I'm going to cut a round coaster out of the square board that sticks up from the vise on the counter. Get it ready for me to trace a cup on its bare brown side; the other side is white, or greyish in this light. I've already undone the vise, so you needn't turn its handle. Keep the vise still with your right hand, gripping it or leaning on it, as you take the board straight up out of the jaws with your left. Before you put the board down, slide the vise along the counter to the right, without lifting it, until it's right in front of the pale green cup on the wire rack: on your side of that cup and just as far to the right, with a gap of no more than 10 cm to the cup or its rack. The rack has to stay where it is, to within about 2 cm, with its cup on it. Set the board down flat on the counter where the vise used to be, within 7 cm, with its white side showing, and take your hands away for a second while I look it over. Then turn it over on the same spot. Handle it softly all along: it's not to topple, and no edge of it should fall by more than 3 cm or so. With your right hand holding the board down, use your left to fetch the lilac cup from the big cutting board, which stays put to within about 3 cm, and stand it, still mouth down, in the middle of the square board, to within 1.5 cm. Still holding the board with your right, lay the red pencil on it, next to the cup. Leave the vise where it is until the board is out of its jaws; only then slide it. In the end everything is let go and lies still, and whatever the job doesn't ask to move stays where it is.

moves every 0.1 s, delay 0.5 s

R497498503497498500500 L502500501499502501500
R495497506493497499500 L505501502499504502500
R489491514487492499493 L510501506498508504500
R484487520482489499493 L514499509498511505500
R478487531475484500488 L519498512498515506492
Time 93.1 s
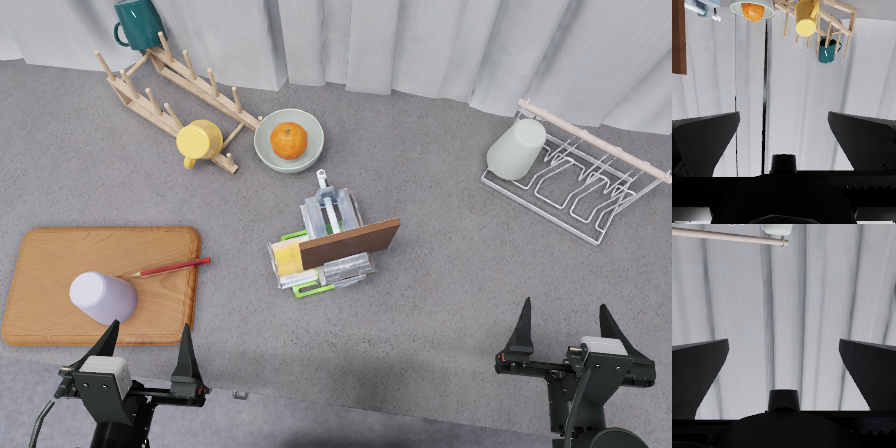C569 R568652282511510599401503511089 L439655278509516598400506508090

R476491538470482501492 L523497514498518507492
R472499547465480504487 L527499517499522508491
R470505552462479506491 L529499520499524508495
R468518556460478510485 L531501522500526507492
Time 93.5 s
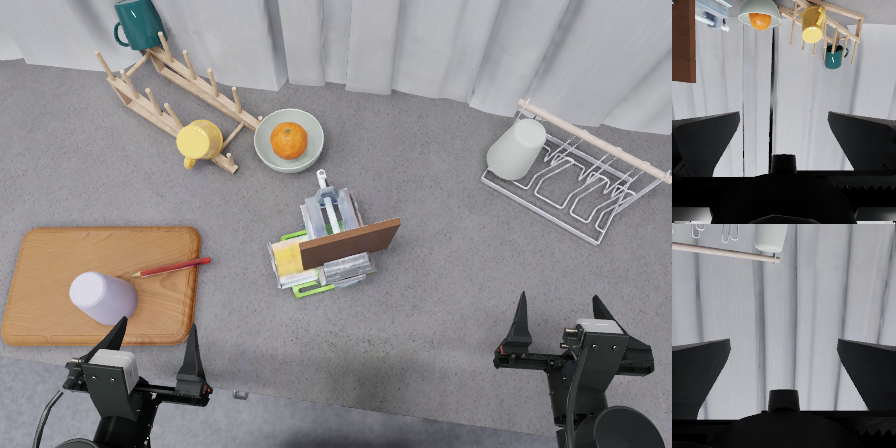C569 R566651285505523597400505504085 L442657279515521597401504514090

R467526556459478512490 L531503523501527506494
R464539550459481515485 L531507523502528505491
R461546543460483517490 L532510523503529503493
R452555529462486518487 L531513522504528501491
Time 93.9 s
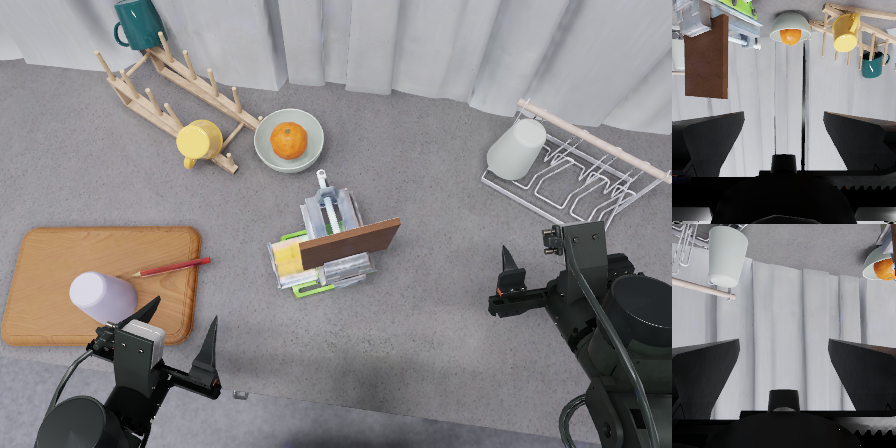C569 R557646302485558580402499482069 L450660284535530589407498537080

R445558517464489519492 L530515521504528500494
R439555504469492517491 L527516518505526498492
R438551497473495515494 L525518515505524496494
R442540491480498511495 L522519511504521495493
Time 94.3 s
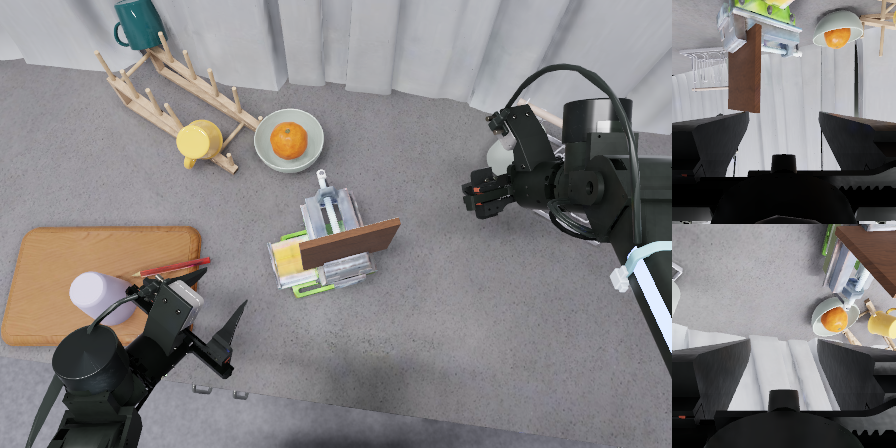C569 R547654323462583542409476466054 L460663291557535574422495562071

R446532489485500509500 L520517510504519495495
R456521490492501505500 L515515506504516495495
R463515492496501503500 L512514503503513496500
R477510494 L508509501502509497500
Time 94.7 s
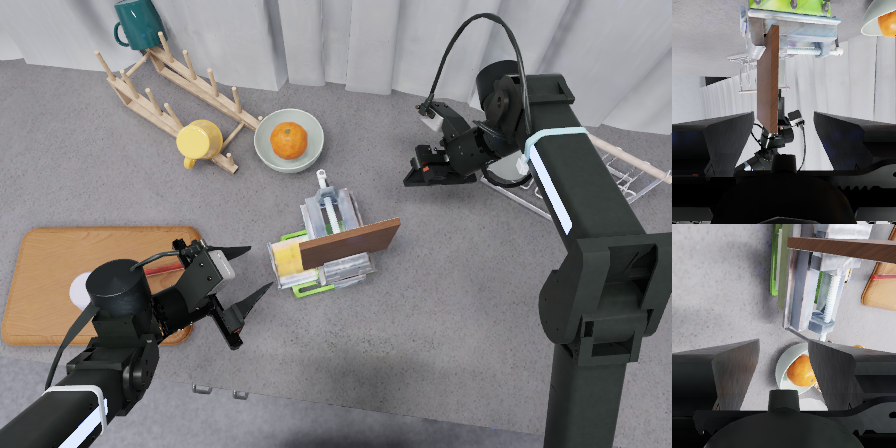C569 R526677335440580495424442471038 L472670301581533549450494586059

R486505497 L505506500501506498500
R494503498 L503503499500503498500
R499502499 L501503498
R500502498 L501502498
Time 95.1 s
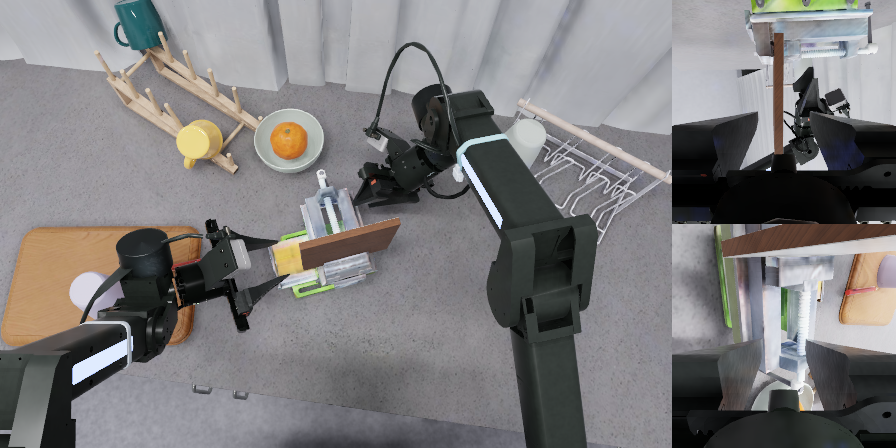C569 R508687331435574483429432479034 L478676304590527534467492594052

R500502498 L501503497
R500502498 L501504497
R500502498 L500503498
R500502498 L500502498
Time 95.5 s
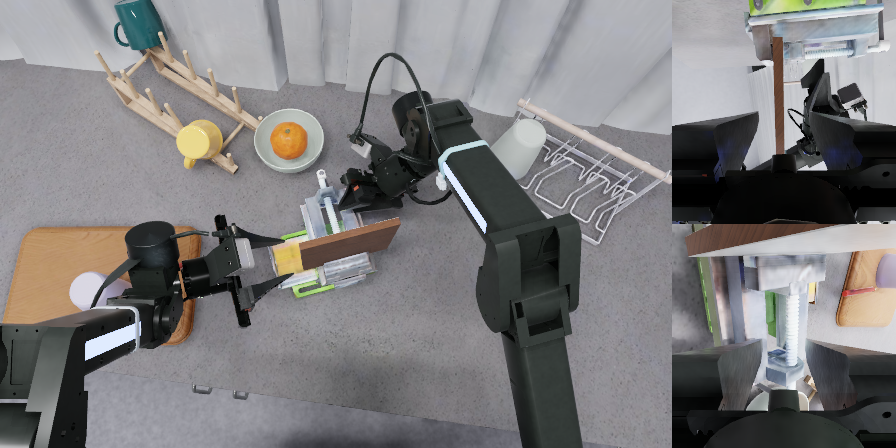C569 R502690330434574483429432480034 L480678306593524528474490596051

R500502498
R500502499
R500502499
hold
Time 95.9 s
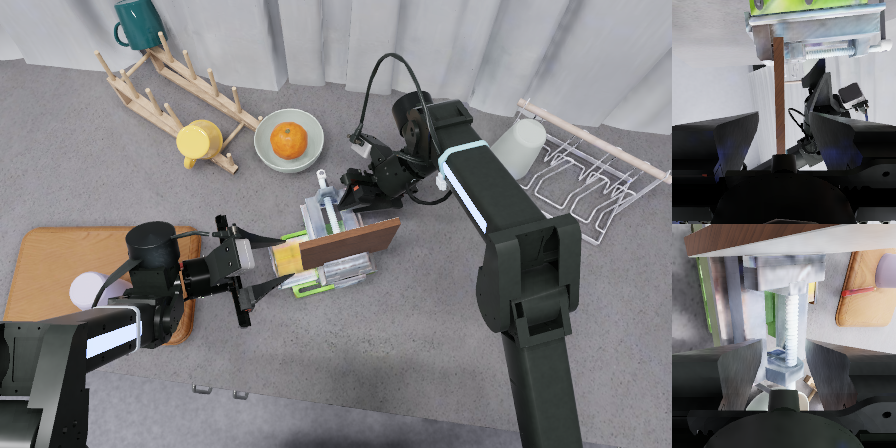C569 R502690330434573483429432480034 L480678305593523527475490596051

hold
hold
R498503499 L504500501
R495505498 L508501502
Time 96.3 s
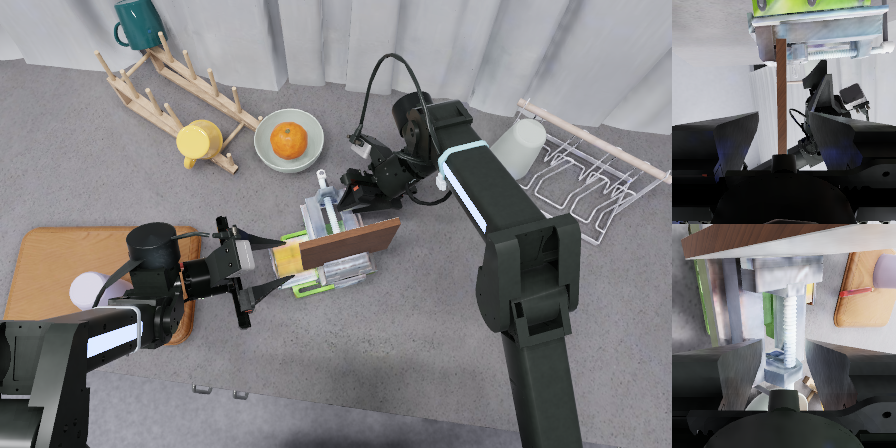C569 R501690330434573482430431481034 L480679305594523527475491596051

R491511497 L515502505
R487513497 L520503508
R485515496 L522503510
R485516496 L522502511
R490516497 L517502510
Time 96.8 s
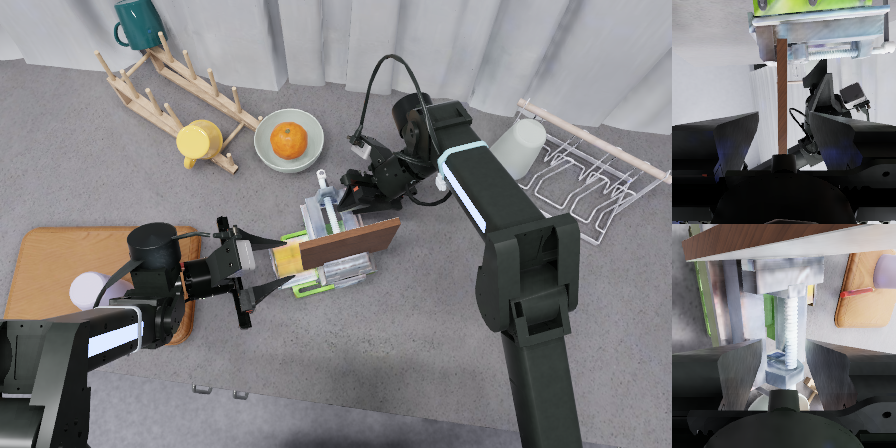C569 R501690329434573482430431482034 L481679305594523526475491597051

R494514498 L513501508
R499511500500500497466 L506500506501498501460
R503509501500500497466 L502500504501498501460
R503505501500500498479 L500500504501499501462
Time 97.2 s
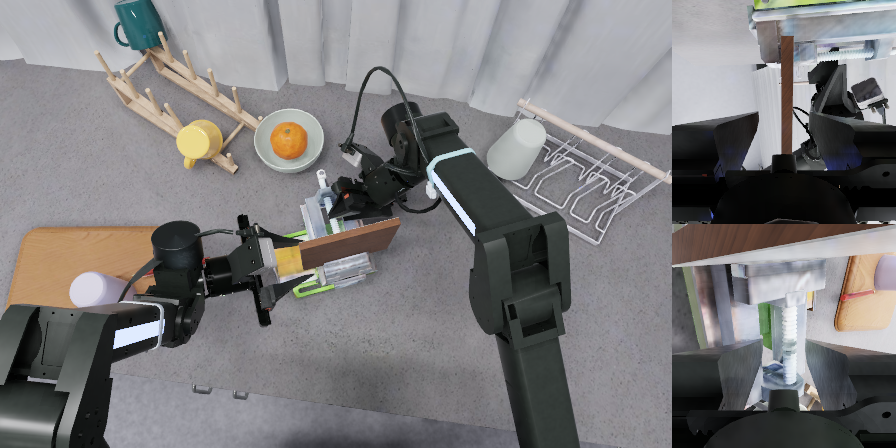C569 R497694328432571481431430482034 L488680306594523525476492597051

R505505501501500496490 L500499504501499500481
R505505501501501496490 L501500502501500500490
R505505501501501496490 L501500502501500500490
R504505501501500496490 L500499502501500500490
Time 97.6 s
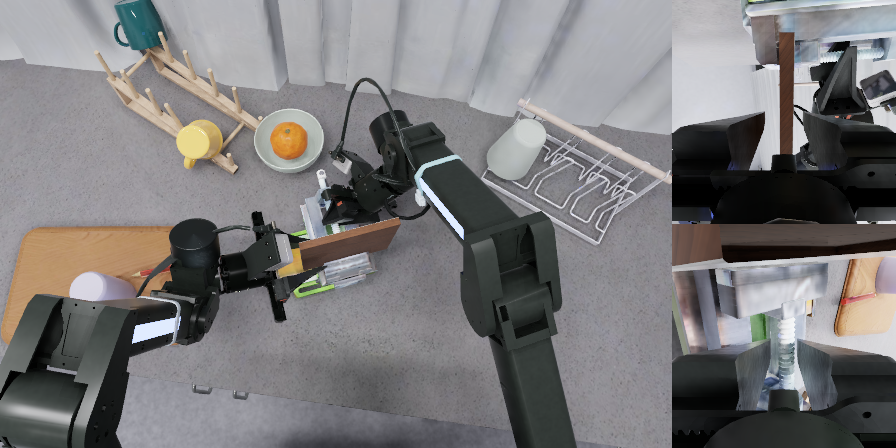C569 R493697326432571481432429482016 L493681307594523525476492597029

R504505501501500497490
R504505501501500497490
R504505501501500497490
R504504501501501497490
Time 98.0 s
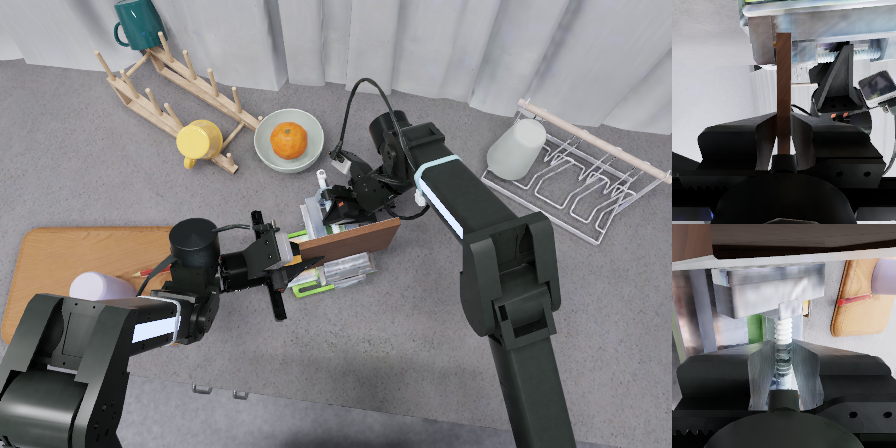C569 R493697326431570480433429481011 L492681308594523526475492597011

R504504501500501497490
R504504501
R504504501
R504504501
R503503501
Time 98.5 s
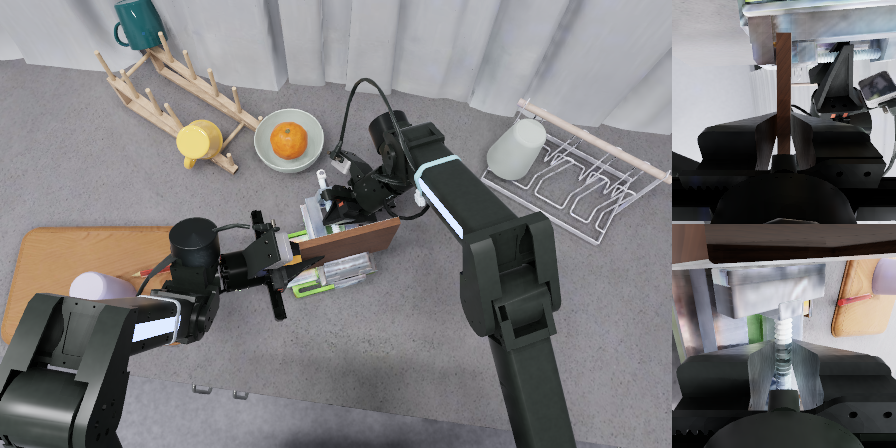C569 R493697326432570481432429481011 L492681308594523526475492597011

R503503501
R503503501
R503503501
R503503501
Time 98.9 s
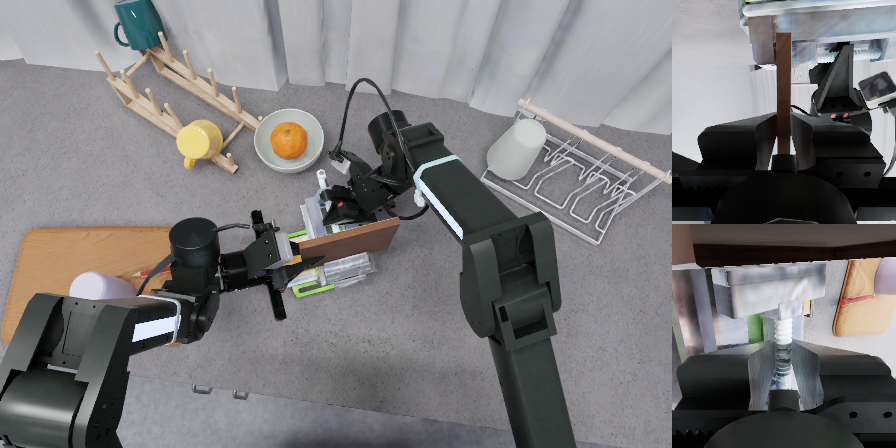C569 R493697326432571481432430481011 L492681308594523526475492597011

R503503501
R503503501
R503503501
R503503501
R503503501
R503503501 L500495500
R503503501 L500491500
R503503501 L500482500
R503503501 L499473500
R503503501 L499468500
R503503501 L499469500
R503503501 L499478496497500499490
R503503501 L499487494495501499490
R503503501 L500494494495501499490
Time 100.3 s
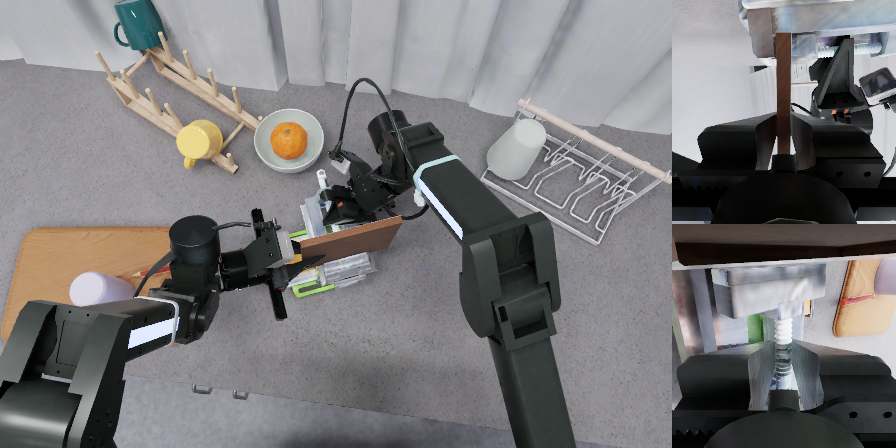C569 R493697326432571481432430481011 L493678308594524526475491597011

R503503501 L500497494496502499490
R503503501 L500499494496502498490
R503503501 L500499494496502498490
R503503501 L500498495497502498490
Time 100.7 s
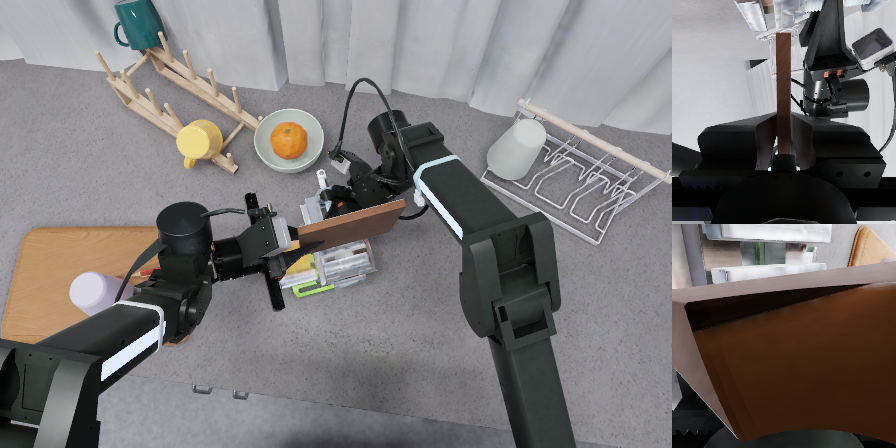C569 R493697326432571481432430481011 L493668310593523529474487596011

R503503501 L500498495497502498490
R503503501 L500498495497502498490
R503503501 L500499496
R503503501 L500500497
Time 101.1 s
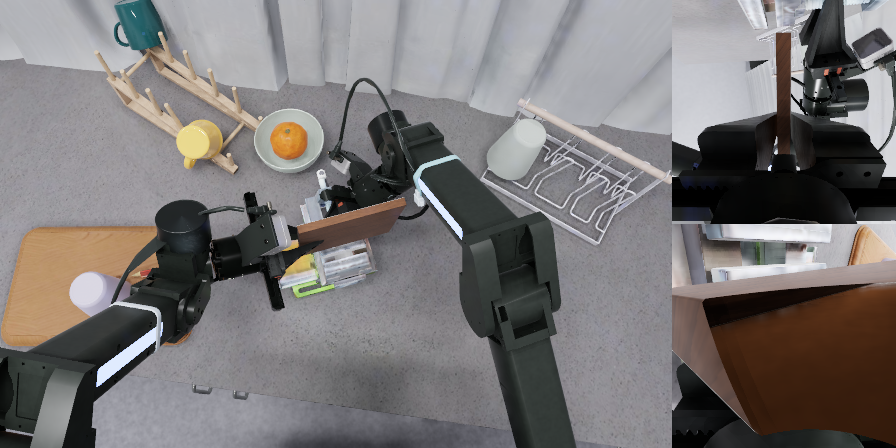C569 R493697326432571481432430481011 L492667309593524529474488596011

R503503501
R503503501
R503503501
R503503501
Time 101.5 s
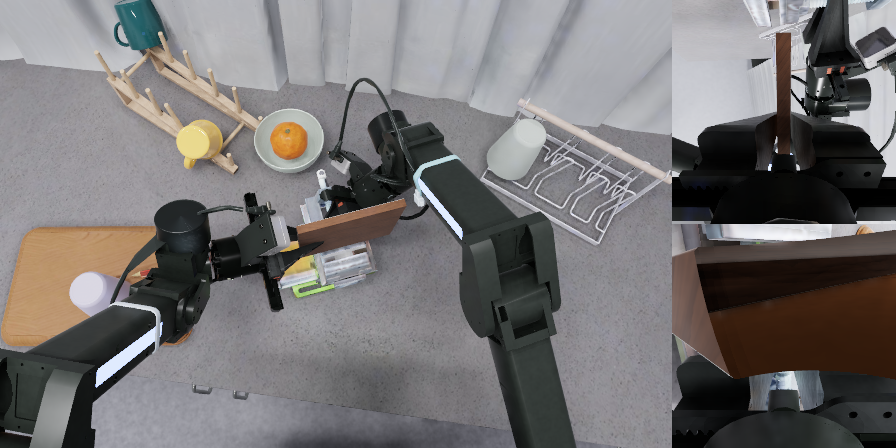C569 R493697326432571481432430481011 L493666309593523527475490596011

R509505499499501497490 L499500499
R516508497498503495490 L497500498
R526510494497505494490 L493500496
R536512491495508492490 L490500495
R544512488495510492490 L488500493
R548512487496511492490 L487501492
R552512485496511493490 L487501492
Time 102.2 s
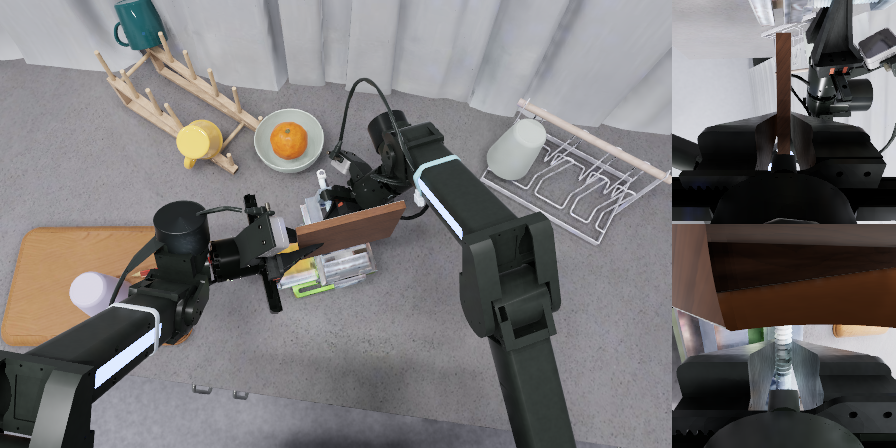C569 R493697326432571481432430481011 L492666308594523526475491596011

R555511484497511493490 L488501492
R559511482497511493490 L490501493
R561511481498511493490 L492501494501501501490
R562510480498510494490 L496504497504502503490
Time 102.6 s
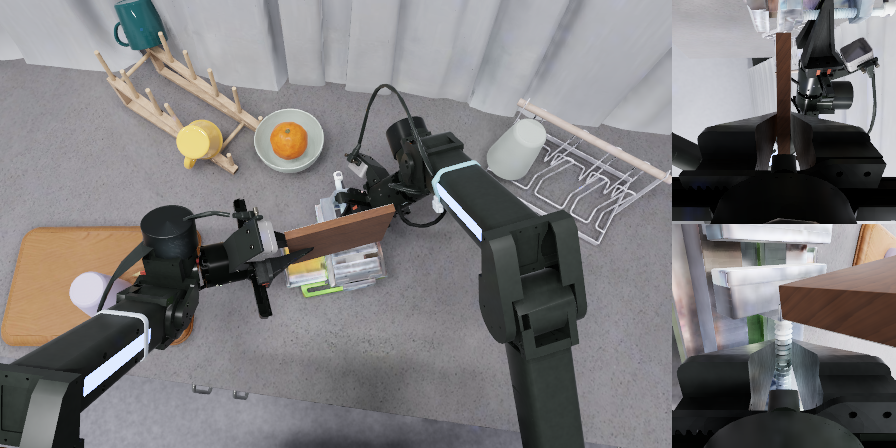C569 R501697325431571487430430487011 L488666306594523527474492596011

R562509481499508494490 L499506500507504504490
R561508481500507494490 L502510503512506506490
R561508481500506493490 L504512506515507508490
R500500500500500500490 L500500500500500500490
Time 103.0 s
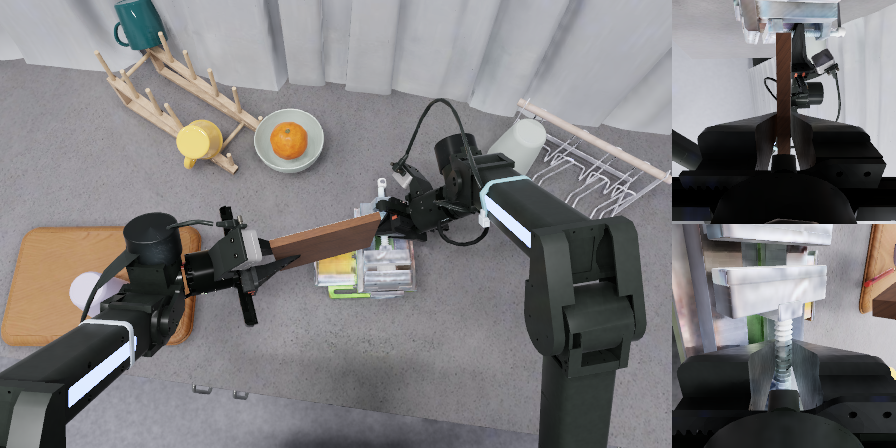C569 R517697321430572496428430498011 L484666304593523527474492596011

R500500500500500500490 L500500500500500500490
R488499506504498500490
R484499504503499501490 L501501502
R484499504
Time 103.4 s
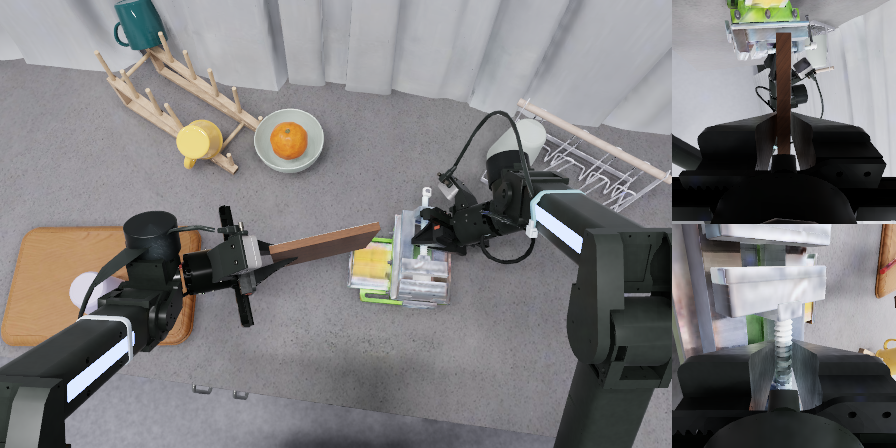C569 R531698317430572501428431507010 L483668304593525525478483596011

R485499504
R485499504502499502490
R485499503502498502490
R486499503502498502490
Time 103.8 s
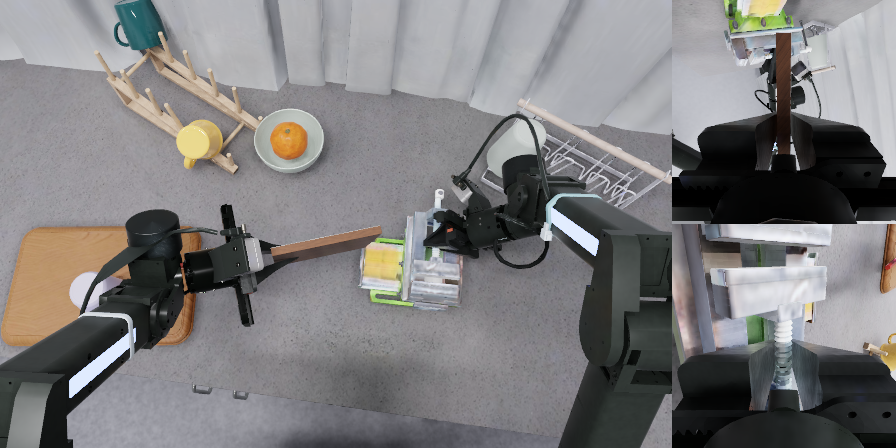C569 R536698316431572503428431508010 L483669304593526525480479596011

R486499503502499502490
R485499503502498502490
R492499502502500501490
R498498501501501500490
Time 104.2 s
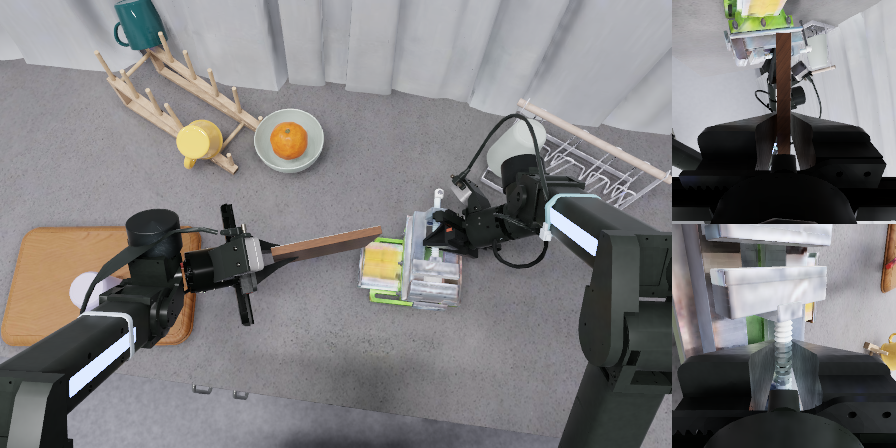C569 R535698317431572503428431508010 L483669304593526525481478596011

R508498499501503499490 L500502500502501501490
R518498496500504498490 L501503501503502502490
R529499492500505498490 L502507503507503504490
R539499489499506498490 L503509505510504505490
R544499487499506498490 L503514506514506508490
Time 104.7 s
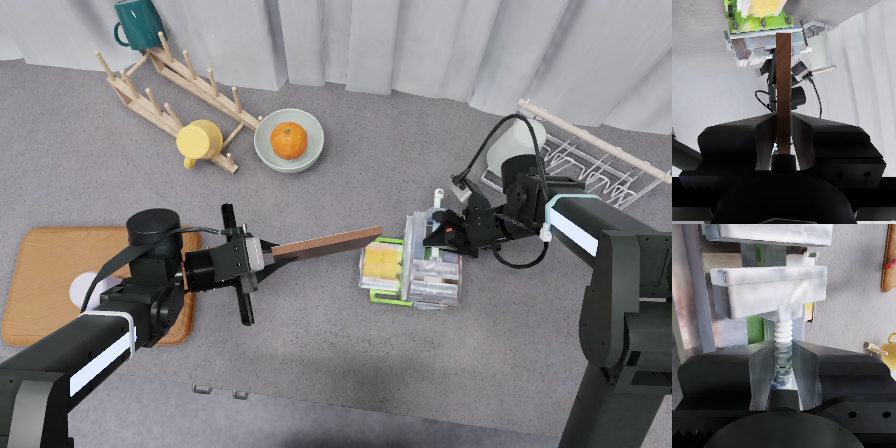C569 R535698317431572504428431508010 L483669304593526525481478596011

R544498486500504497491 L503516508517507510490
R543498485500503497490 L504519509520508512490
R543498484500502497490 L505521510522509513490
R543498483500502497490 L506523510524510514490
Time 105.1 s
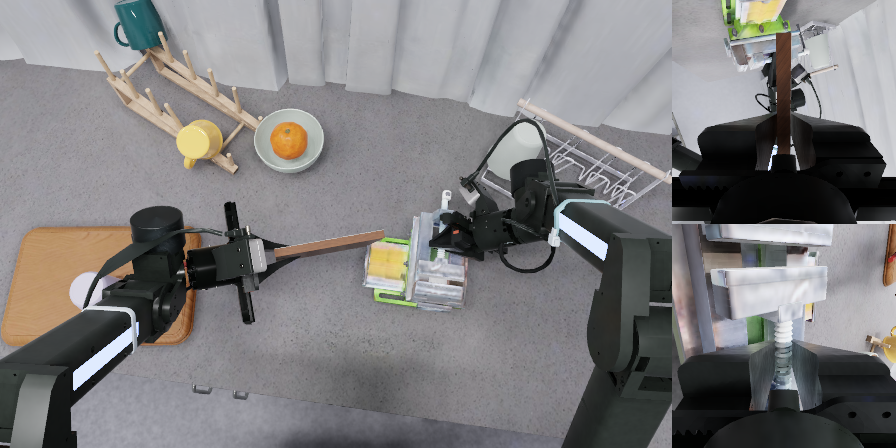C569 R540698316431572507429431511010 L484671305593528523485472595011

R543498484500501497490 L506524511524511514490
R542498485501501498490 L506524511525511514490
R542497486 L505525511526511515490
R541497487502500498490 L505525511526511515490
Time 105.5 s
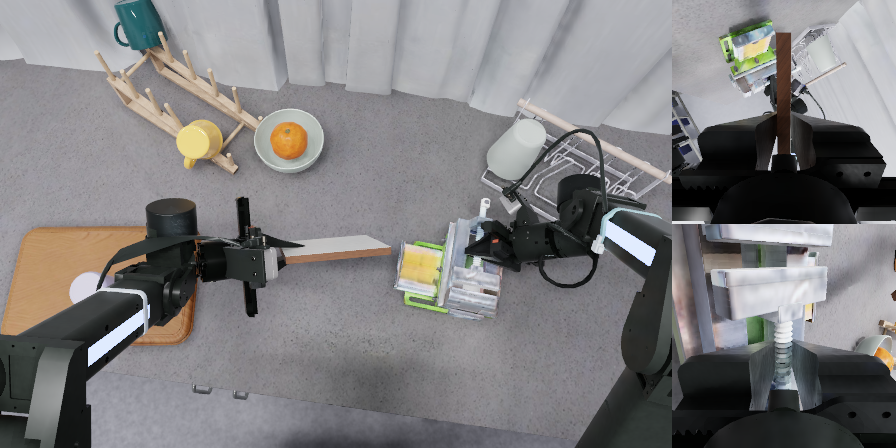C569 R554698312432572512429431515010 L486677308592534521498451587011

R540497487502499497490 L505524511526511515490
R535497489502499497490 L505523511524511514490
R530497492502499497490 L505521512524511513490
R522497495502499497491 L504519511522509512490
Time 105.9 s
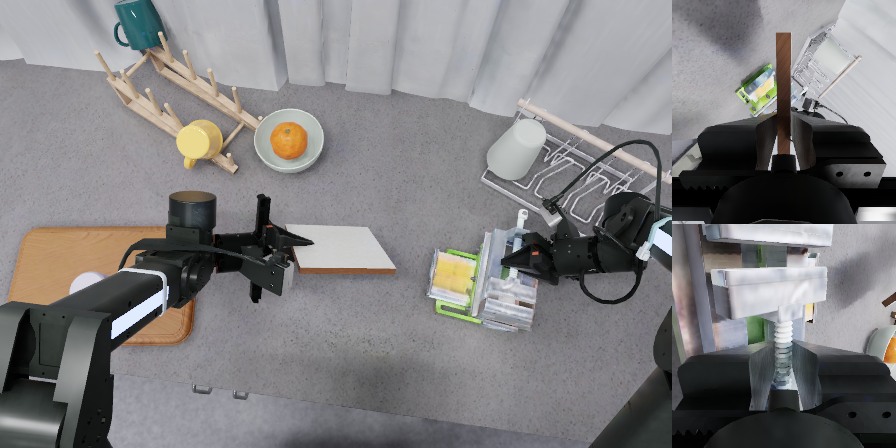C569 R569698307433573514430431519010 L488685313588542520519428567011

R517497497502499497490 L503518510520508511490
R508497500502498498490 L503515509517507510490
R502497501502498499490 L502513508515506509490
R494498502502498501520 L501509506510504506490
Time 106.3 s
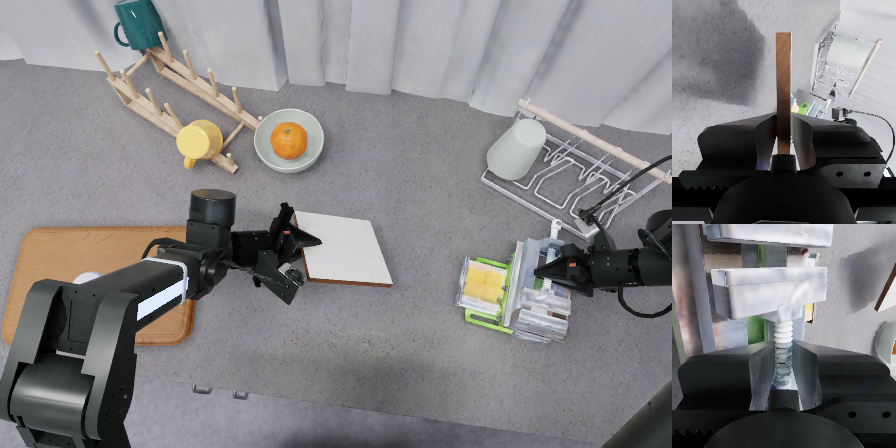C569 R582698302433573515430431520010 L490694317583551522541417538011

R488499502501498503520 L501507504507502504490
R488498503502498504516 L500504503504500502490
R489497504502499504500 L499502502
R492497505503500503500 L498503500
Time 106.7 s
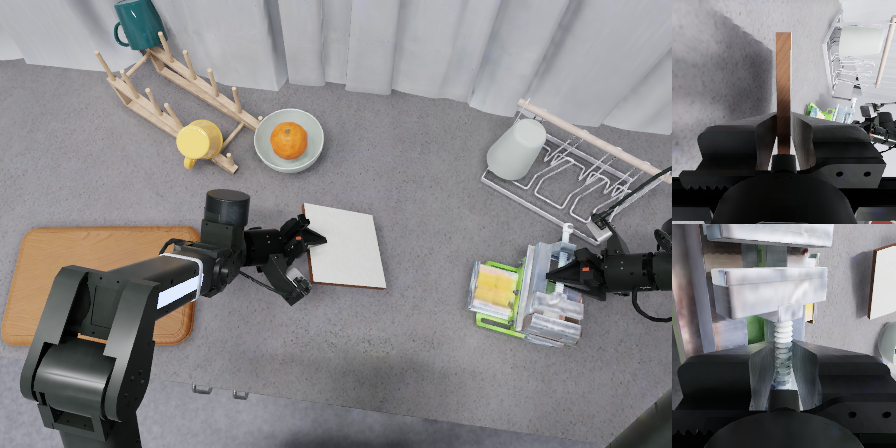C569 R585698301433573514430431519010 L492700320579555526554417513011

R493497505503501503500 L498504499
R493497505503501503500 L498503499
R493497505503501503500 L498502500
R493497505503500504500
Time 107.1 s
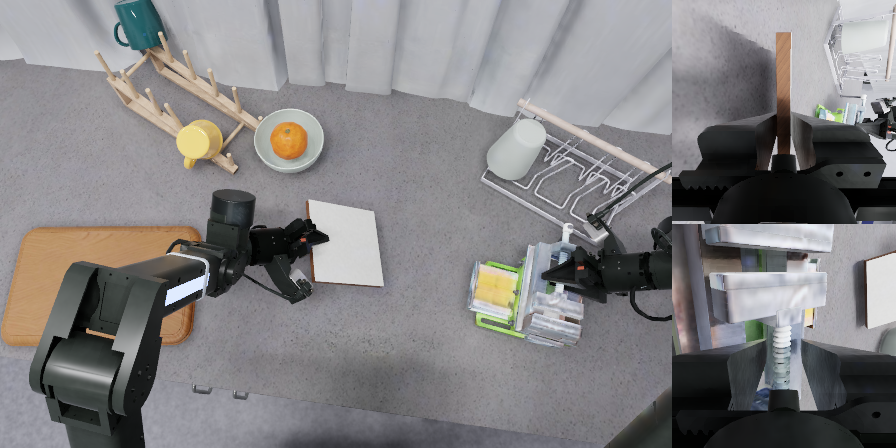C569 R584698301433573512429432518027 L493701322578556528557418504011

R493497505503500504500
R493496505503501503500
R493496505503501503500
R493497505503501503500
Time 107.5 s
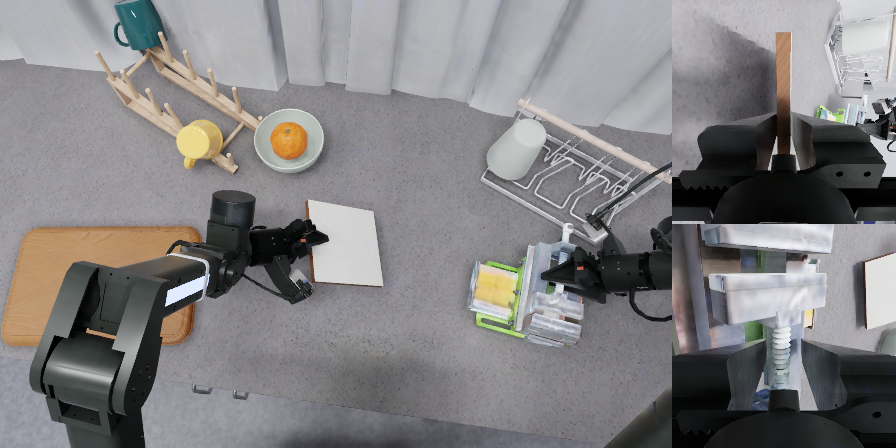C569 R584698300433573512429432518027 L493701322578556528558418504011

R493497505503500503500
R493497505503500503500
R496493504503500503500 L500503500
R499490504502501503500 L500505500
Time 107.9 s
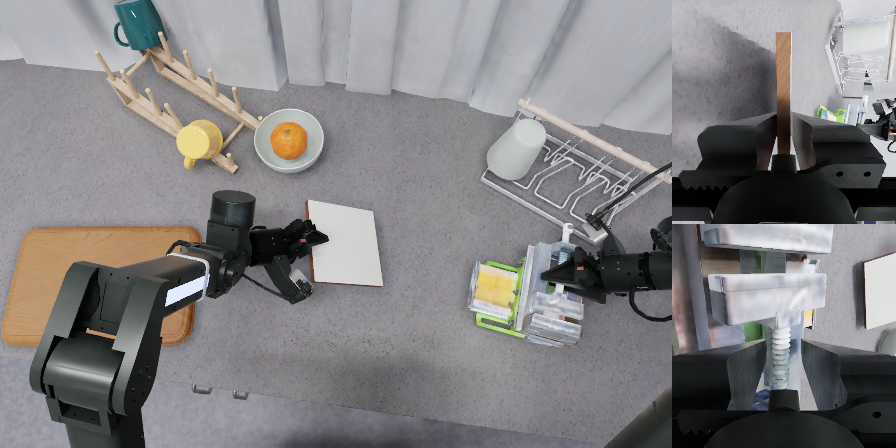C569 R584698300433573512429432518027 L493701322577557528558419504011

R504481503502501503500 L500507501
R507472503503501504500 L500508502
R499464508507500504500 L500507503502500499514
R489458513511498504500 L500504504
R473456522517494504500 L500502503
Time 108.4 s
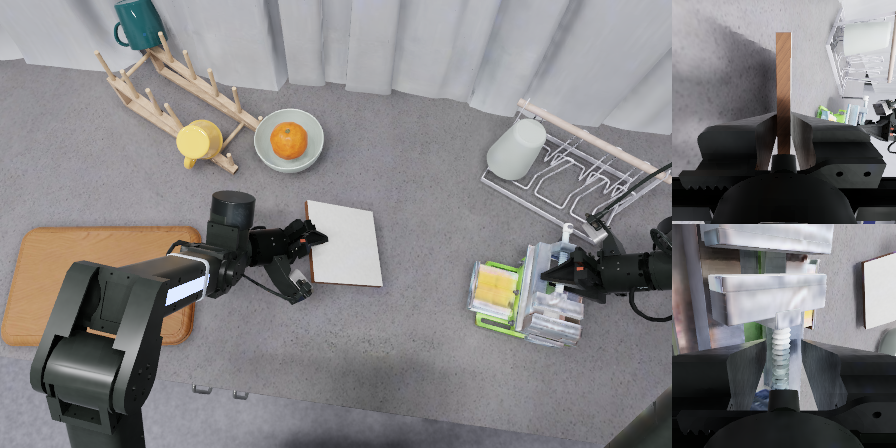C569 R584698300433573512429432518028 L492702322577557528558419505011

R461457527520491504500 L500502500500500500494
R451466530524487503492 L499503500500500500506
R447474532527485502492 L498505500500500500509
R441479535531482502491 L498508499500500500524
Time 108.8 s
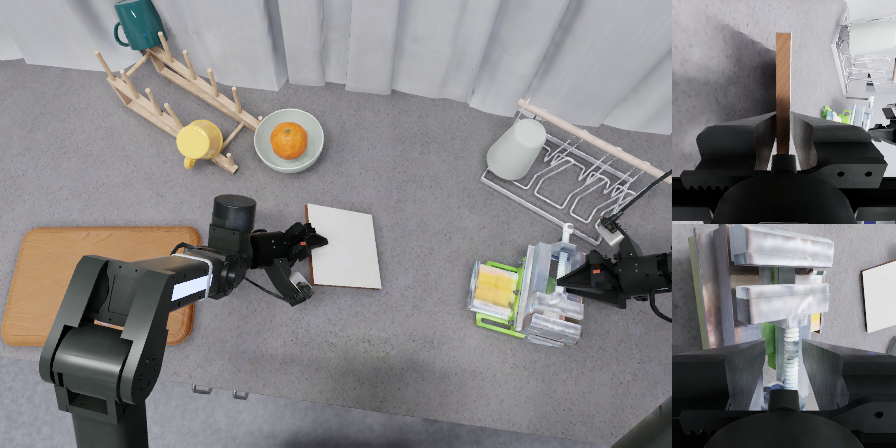C569 R589694297436577507425436520029 L492705322577556529558419505017

R437480537532480501495 L498509499500501500518
R433479538533478501492 L499509499500501500527
R432479536533476501494 L499509499500501500518
R432479534532476501493 L501508500501501500526
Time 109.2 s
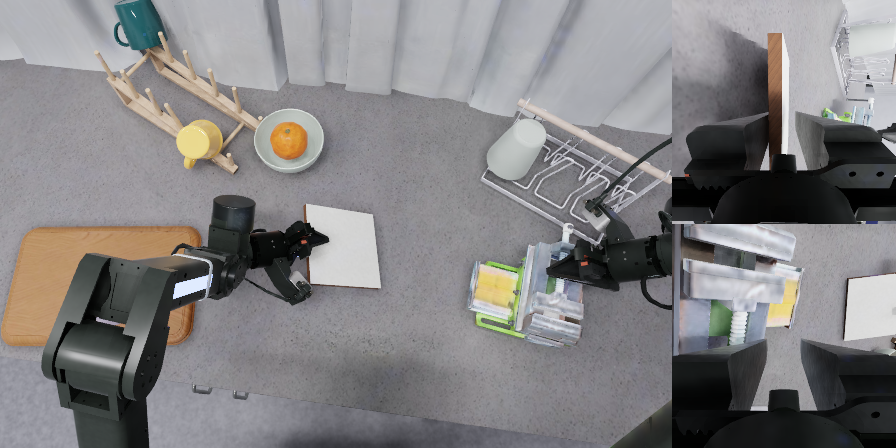C569 R580686301441581508419441499025 L492706323577556530558418504025

R433479531531475501500 L502509501501501500518
R435482528529476502500 L503508501501501500519
R437486524526476503500 L503506500501501500511
R443494520523478504500 L497503499501501500507
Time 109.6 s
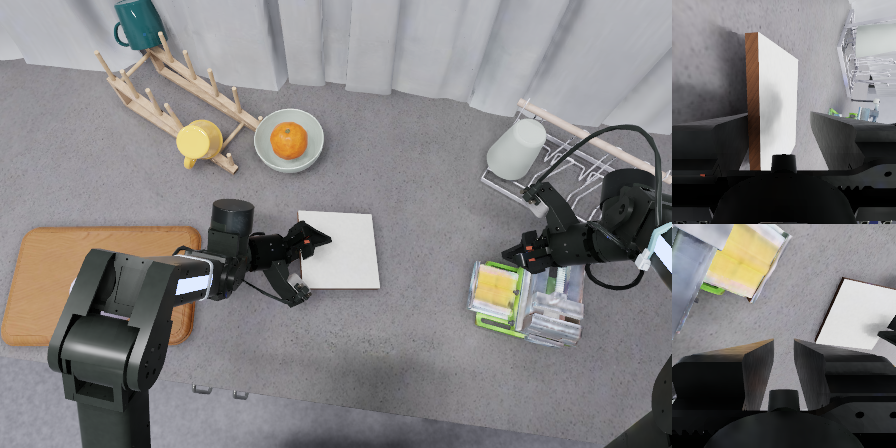C569 R565686308447583515418454467016 L491709322577556529558419505053

R447501516520479505500 L491502499
R456505510515483506492 L483502498
R463505508511486508492 L478502497
R469503504507489510500 L472499495497500505486
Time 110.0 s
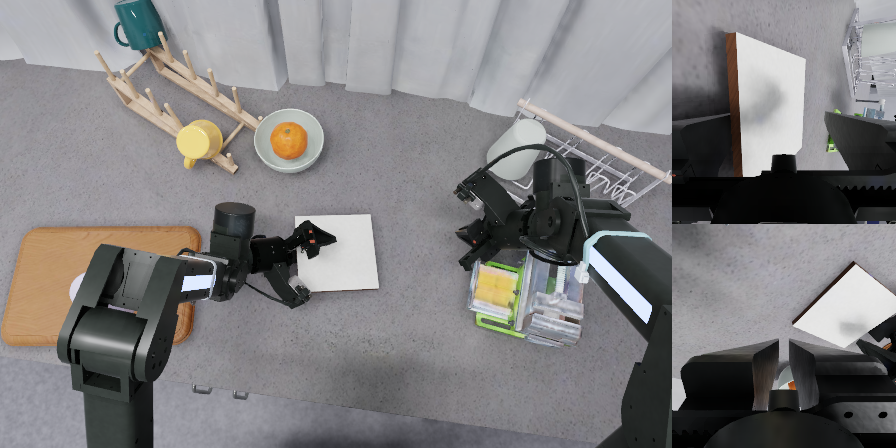C569 R546687319452583528428482433008 L491713322577556529558418505085

R473501500505491511500 L468494494495501508486
R475494499504492511500 L467487493493502513468
R475488499504492512500 L467483492492502516475
R475484499503492512500 L466482490490502518460
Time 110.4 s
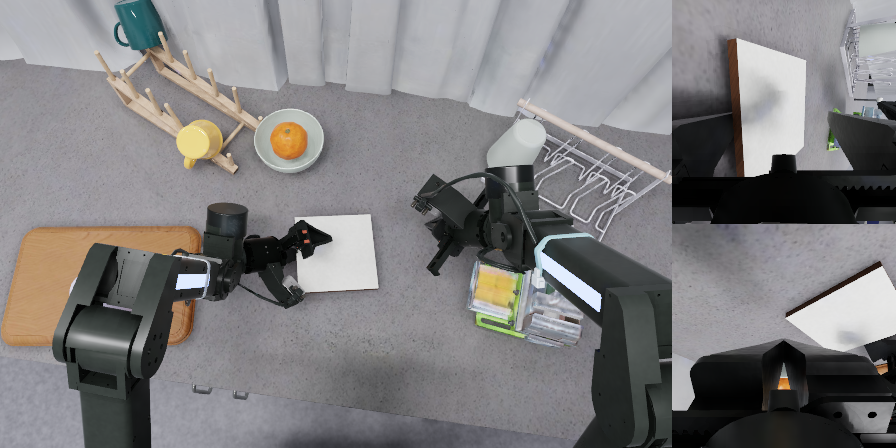C569 R536694324454582535440500420000 L488713323578555530557418503089

R475484498503492512500 L464482488489502519471
R475483497503492512500 L466484488489502518466
R475483498503492512500 L469485488489502516480
R475483498502491512500 L478491489491502512483
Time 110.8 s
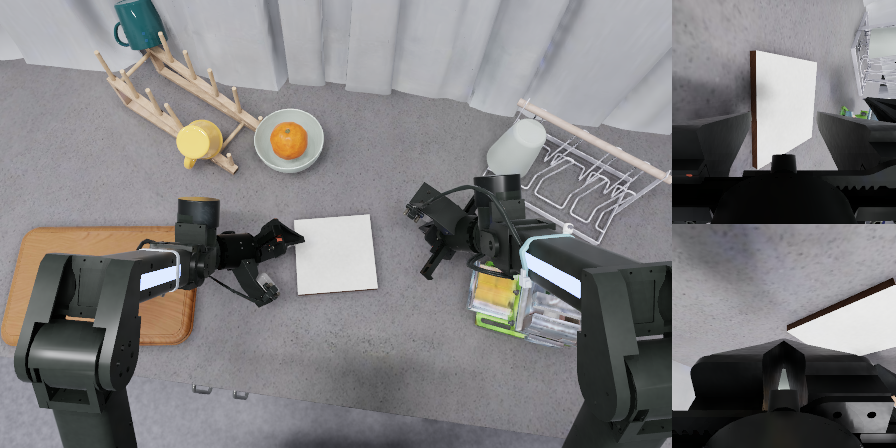C569 R535700325455581536441503419000 L476708322573563526564424507060

R478484498502492511500 L485495490494502508493
R482487497501494510500 L493499492496502505500
R487491497500495508500 L496500495498501503500
R491494497500497506500 L497500497
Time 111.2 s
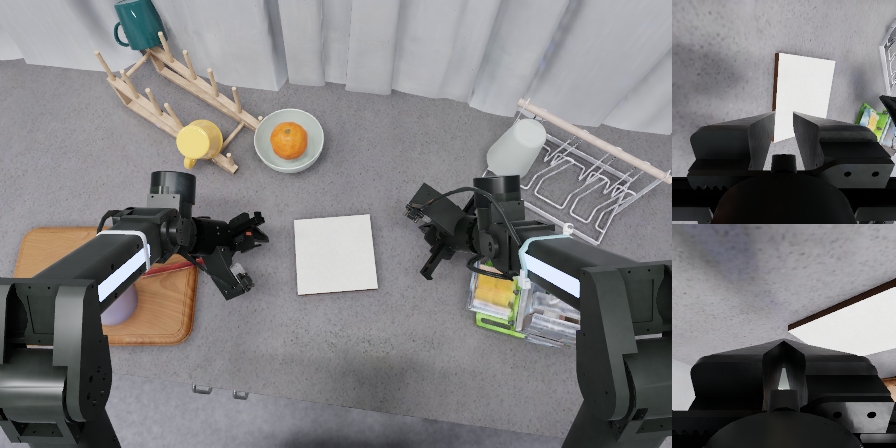C569 R534700325454581537441504419000 L464700321559579519578439513013

R495496498500498503500 L497501497
R497498499 L497501497
R498500499 L498501497
L498501497
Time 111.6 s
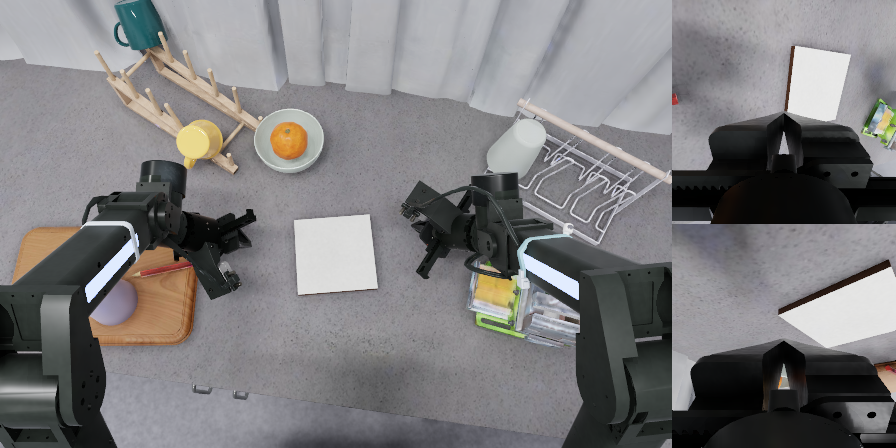C569 R530698325447577536445501417000 L460698319553584513582446515000

L499500498
hold
hold
hold
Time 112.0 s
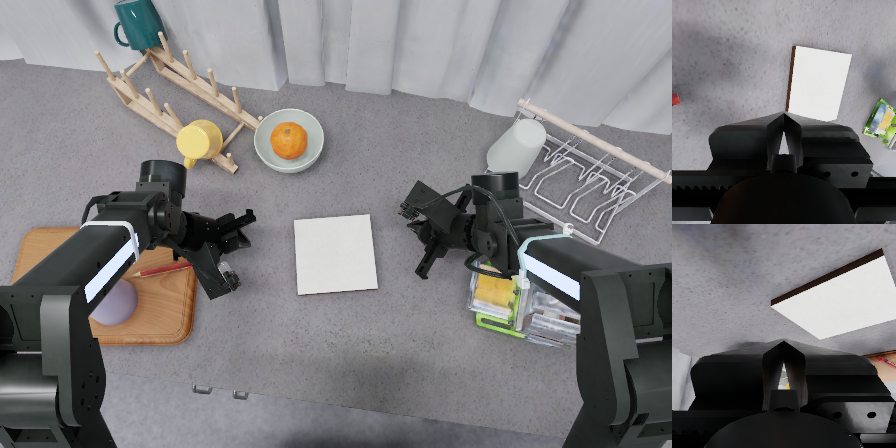C569 R529696324444575535446499416000 L460698319552584513583446515000

hold
hold
hold
hold
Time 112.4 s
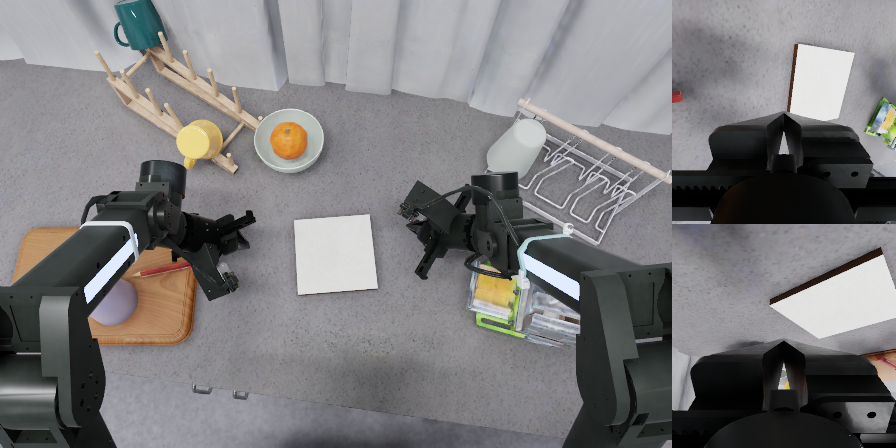C569 R529696324444575535447499415000 L459698318552585512583447515000

hold
hold
hold
hold
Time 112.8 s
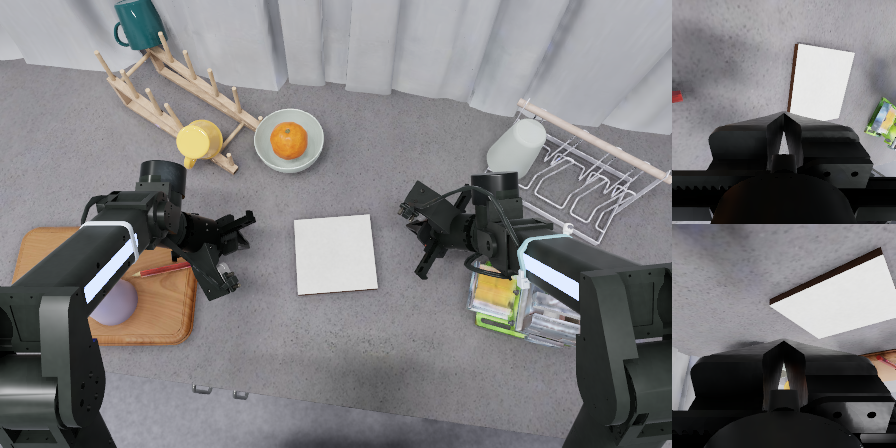C569 R529696324444575535447499415000 L459698318552585512583447515000

hold
R497503499 L505503500500501500500
R493505499500501500500 L510506501500502500500
R486515498501502501500 L520515503500505500500
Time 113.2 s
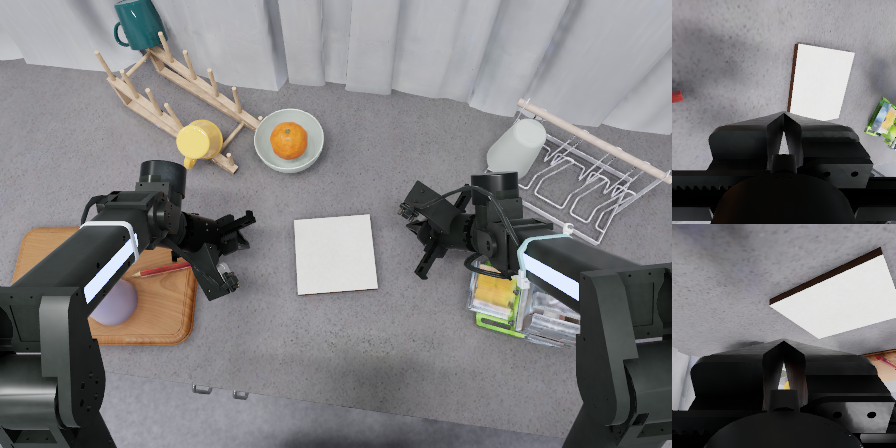C569 R529696324444575535447499415000 L459698318552585512583447515000

R483523497501504500500 L525523505500506500500
R482531498501505500500 L528530505500507500500
R481532500501506500500 L528534506501507500500
R486533502502505500500 L523534506501505500500
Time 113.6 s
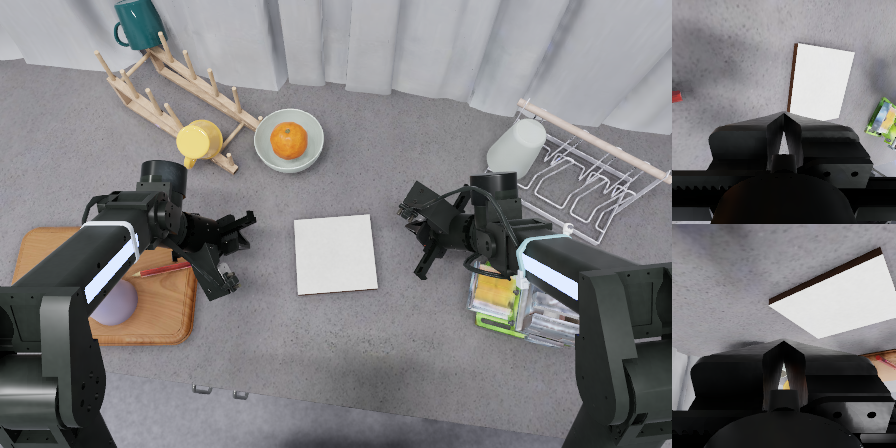C569 R528697324443575534447499415000 L460698318552585512584447515000

R491531502502504500500 L517533505501504500500
R497527503502503500500 L508528505
R501523504501503500500 L503525503
R501517504 L501518503
